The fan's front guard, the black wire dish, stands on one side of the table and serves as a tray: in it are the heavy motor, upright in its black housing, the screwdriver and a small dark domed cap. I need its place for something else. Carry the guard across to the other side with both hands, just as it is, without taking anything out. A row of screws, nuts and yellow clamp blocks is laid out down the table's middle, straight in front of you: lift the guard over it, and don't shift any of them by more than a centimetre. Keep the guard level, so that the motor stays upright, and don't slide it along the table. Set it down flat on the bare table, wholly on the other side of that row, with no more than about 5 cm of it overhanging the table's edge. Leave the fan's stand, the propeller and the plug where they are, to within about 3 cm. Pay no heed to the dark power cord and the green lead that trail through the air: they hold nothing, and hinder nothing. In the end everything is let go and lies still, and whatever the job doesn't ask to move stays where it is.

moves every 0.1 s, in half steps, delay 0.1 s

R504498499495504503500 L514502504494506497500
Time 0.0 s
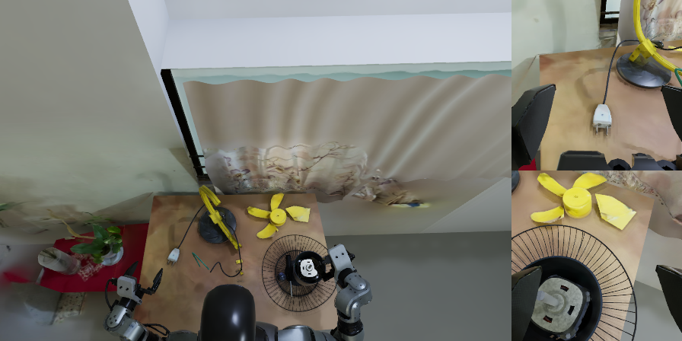C561 R555739312465561572590500544082e564734249 L415743302528525593596495472082e433753239

R508498497489508507500 L529504508491510495500
R515498494482516516494 L554508515483520490494
R517498492477520519494 L572510520480526485494e473484504
R519500491475522523493 L582512521476528485493e468482510
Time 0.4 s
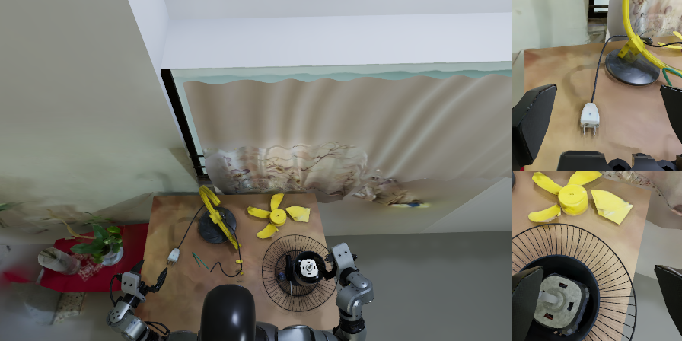C561 R558739312467565568593510535076e566729249 L423744305539533586592486464076e430752241

R519500491475522523500 L590512520474530482500
R517502490479522523495e526438475 L592514521474528482495
R503496490482516528500 L588516518474526484500
R503496494488516529495 L589518516476524485495
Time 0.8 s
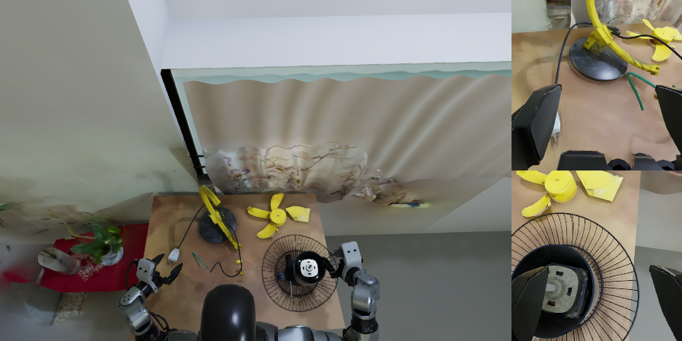C561 R562741309468571563595525520070e569722248 L437746309555539574584472453070e427750246

R513498496489518523500 L587518516476522487500
R513504492487518520495 L587518516476522487495
R515504492489516521500 L587518512476522487500
R513508492491514521494 L594514509476522485494
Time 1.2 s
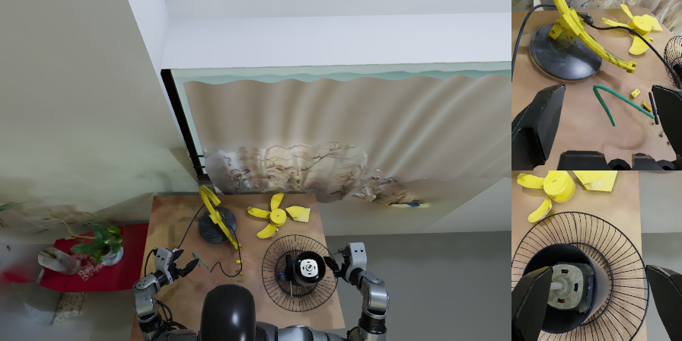C561 R564742308466572561593536509065e570720247 L449750312562545564578463450065e426749253

R515510492493514519500 L595512511480520483500
R513514492495512520495 L591512510480520485495
R512518489495512520500e501488478 L587514512480518487500
R513520492498510518495e502484474 L587516510479516489495
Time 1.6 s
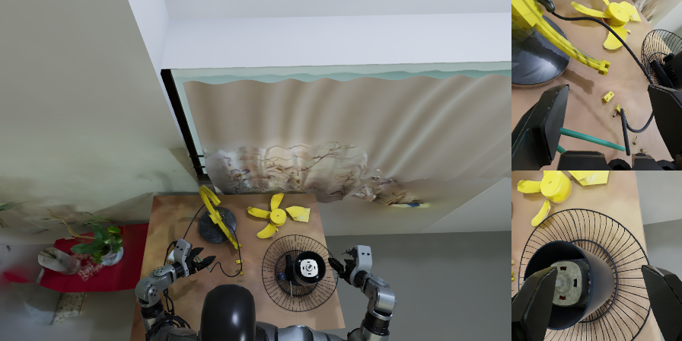C561 R567745306464571560589546499059e570719245 L464752315572547552570451448059e428748259

R509516495500508518500 L587516510481514489500
R508514499506506519495 L585516510483512490494
R509518495504506519500 L583514511483512490500e526500532
R513526492504506517494 L583514513485510492495e521496527
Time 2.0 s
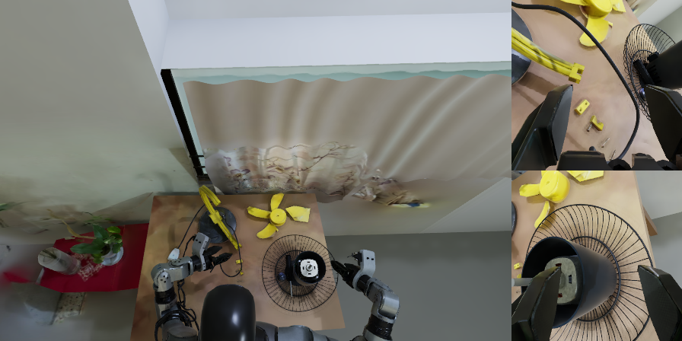C561 R569750304458567562582556495052e570718241 L479757318577549541563441450052e435749267

R511526493504506517500e498498486 L585512516485508490500
R511530491506504515495e498500486 L589510514487506488495
R509528493508502517500 L585512514487506490500
R509526495510500515495 L573514516489502494495e531494524
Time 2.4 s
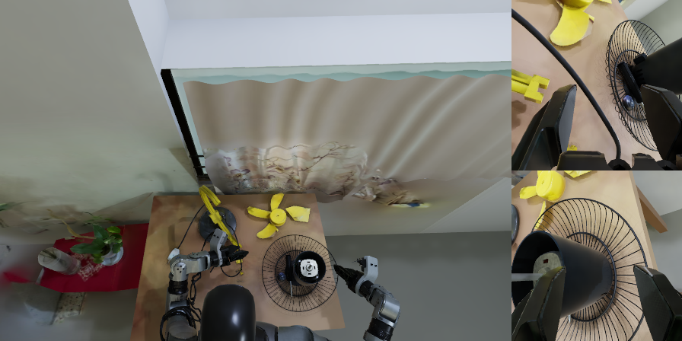C561 R570755303454561564577563495047e570719240 L492759319581547534558434453047e439749270

R511528493507500511500 L565512515492502497500e523492521
R509522493507500509500 L555508513495500495500
R505512497503500506500 L539496507497502494500
R505508497503500505500 L529496508
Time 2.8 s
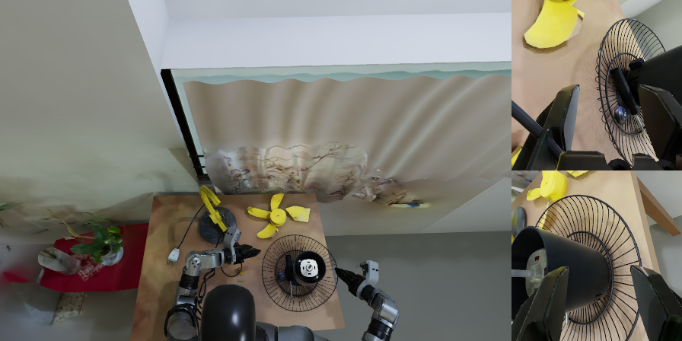C561 R571760301450557566573568496044e569721239 L501763321582548531557430457044e444749273

R502508498503500505500 L527494508500500498500
R504508499505500505500 L529494508501500496500
R504506499503500505500 L525492509
R504506499 L523492509501500496500
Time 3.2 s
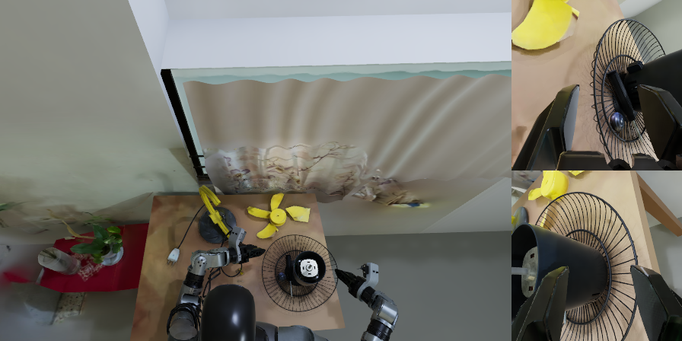C561 R571762301449555566571570497044e569722239 L504764321582548531557430458044e446749274

R502504498504500503500 L523490507
R502504498504498503500 L524490505
R502504498503498505500 L521490507503502496500
R504502499 L517488506
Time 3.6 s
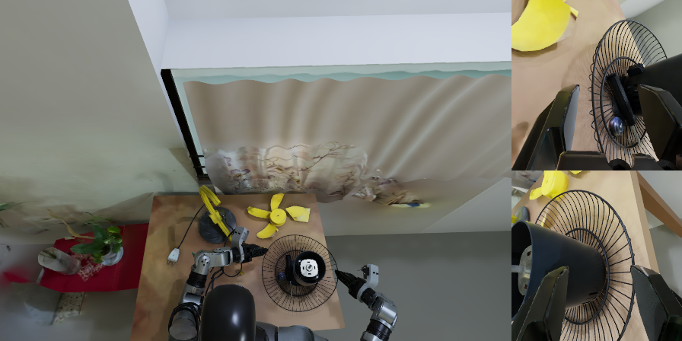C561 R571763301447553567570571499044e568723240 L507765322582548531557429459044e448749274

L513488506
L510486503
R502494502 L508484503
R502494502 L508484503
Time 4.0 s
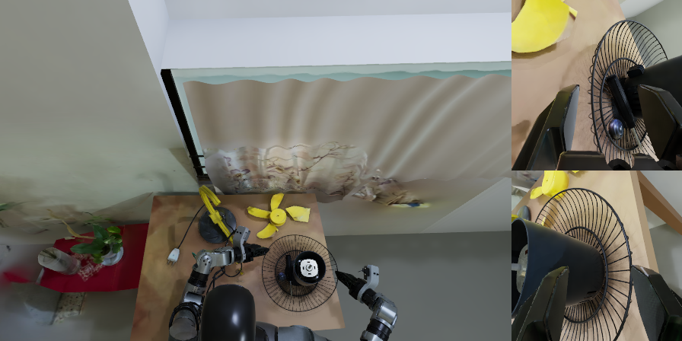C561 R572764300447552567569572499044e568723240 L508766322582548530557428460044e448749274

R502496502 L508484503
R500496502 L506486503
L504490503
L504492501
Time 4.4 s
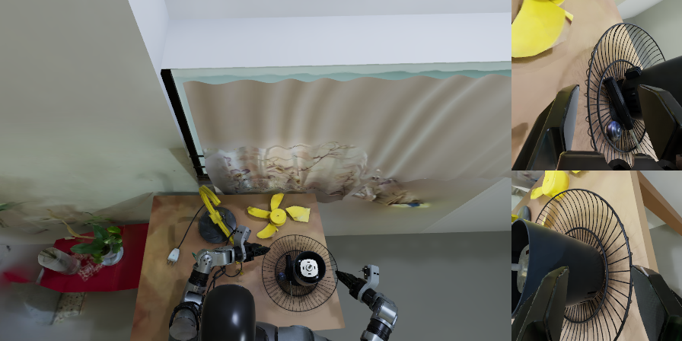C561 R572764300447552567570572499044e569723240 L508764323583548530556429458044e449749275

L502496500
hold
hold
hold
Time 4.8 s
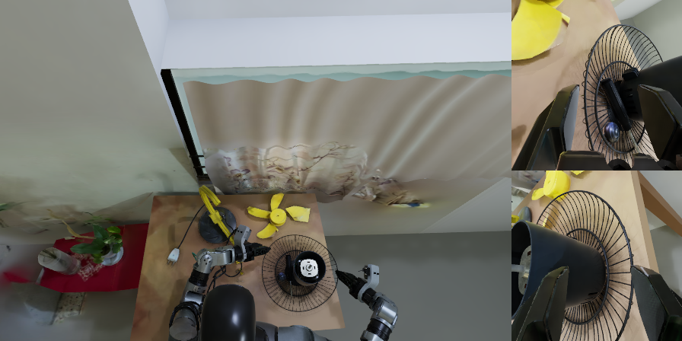C561 R572763301447552567570572499044e568723240 L509764323583547530556428458044e449748275

hold
R500514500500502500500 L506512503498502500500
R500528500500504500500 L513526508
R492544501 L516546502499502504500
R484554498498504498500 L517558494499502506500
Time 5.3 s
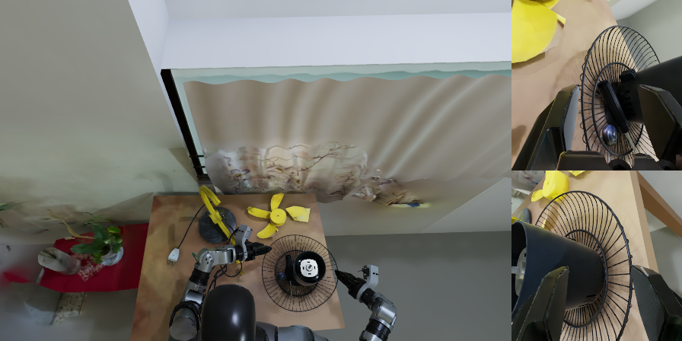C561 R571766301448551568569572499044e568725240 L511766323584546529554427458044e449749275

R472554498498502498488 L523556483499502504488
R466548499500500498488 L525556479499502504488
R474530500500498498493 L516540484501500504493
R482520502500498498491 L509528491501500504491
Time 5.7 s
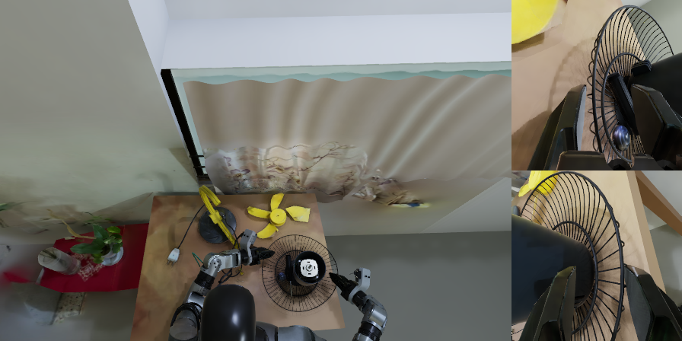C561 R567774301449551569569572497032e565730239 L515773320584546528554427457033e451750273

R486514500498498498492 L507522493499500504491
R488512500498498500471 L507516493499500504470
R492508499500498500475 L501514494499500504475
R492504499500498502488 L501508494500500502488
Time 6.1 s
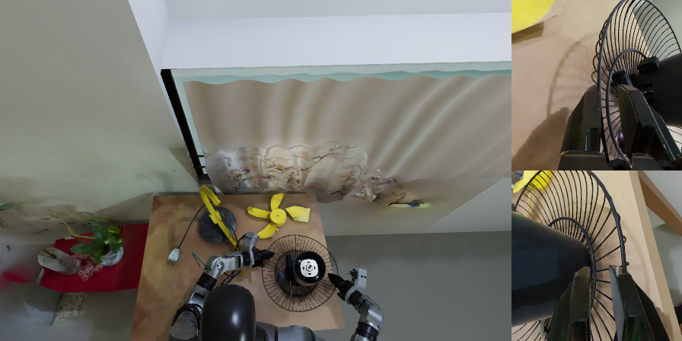C561 R566776300450553569571571496004e564731238 L514776321583548530556429458002e451751273

R492498503 L508500489
R492498503 L508500489
R492498503 L508500489
R492488503 L507490491
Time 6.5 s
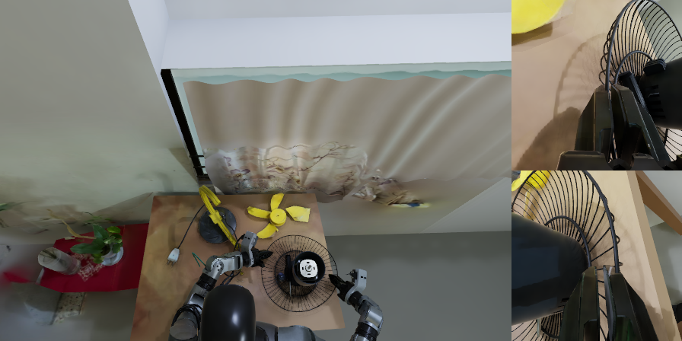C561 R566776300450553569570571496004e564731238 L514776321582548530557429458002e451751272

R492478503 L507480491
R492460503 L507462491
R495444507 L509446493
R496450514508498501497 L510450499501504492498
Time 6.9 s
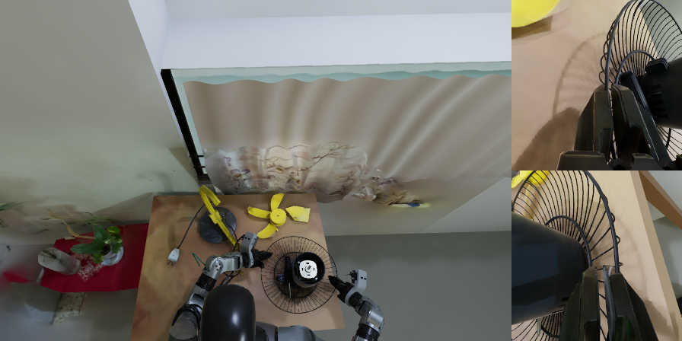C561 R565773299450555567570571494003e565730237 L514774319581550529558430459003e451751272

R496466516510498501497 L510464501503504492498
R496480514508498501497 L510478499501504494498
R496484512508498501497 L510482497501502494498
R496484512508498501497 L510482497501502494498
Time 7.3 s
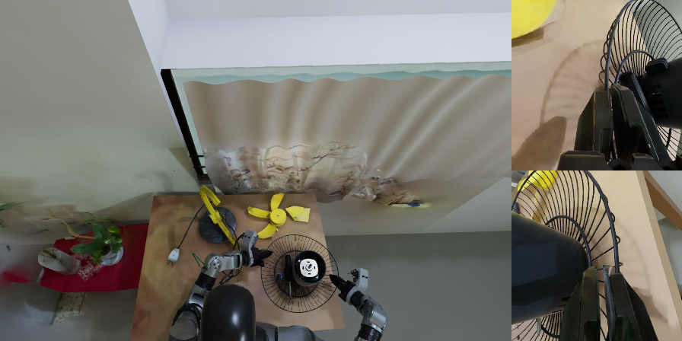C561 R565771299450555567570571494003e565728236 L514772320582550529558430458003e452750273

R496484512508498501497 L512482498503502492498
R496486512508498501497 L512484498501504494498
R497488510506498501497 L511486495501504494498
R497490508 L511490495501504494498
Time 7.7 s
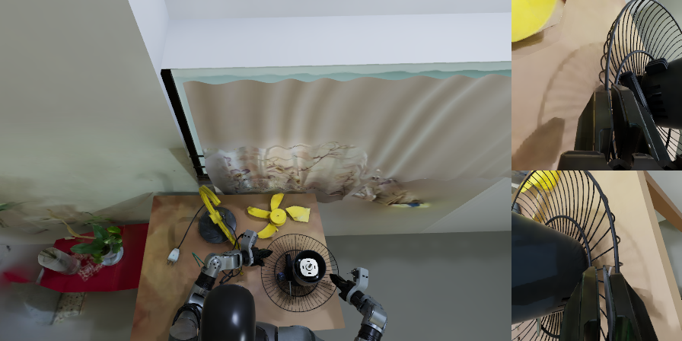C561 R565770300450554568570571496003e566728236 L514770321582550530558430458003e452750273

R495492505 L509492493499504494498
R495492505 L509492493499504494498
R495492505 L509492493
R495492505 L509492493
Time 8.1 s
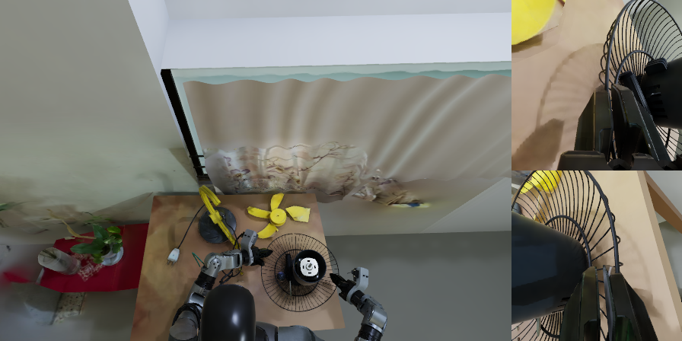C561 R566770300450554568570571496003e566728236 L514770321582549530557430458002e452750273

R491482505 L505482491
R487472504 L501472490499502496498
R471468506504494503497 L482468483501498496498
R455470506506490503497 L465470479501494496498
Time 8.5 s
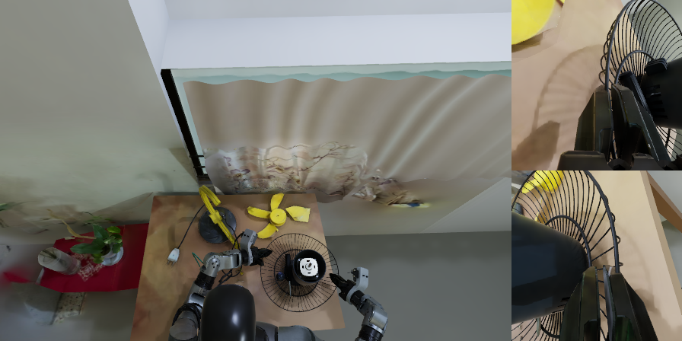C561 R564768300450554567571571496003e565728235 L513768320582549530558430459002e450751272

R437478506504486503497 L445476472501492496498
R427480504505486505497 L437478471501492496498
R423482504504484503497 L432480468503490496498
R421484503506484503497 L430482466503490494498
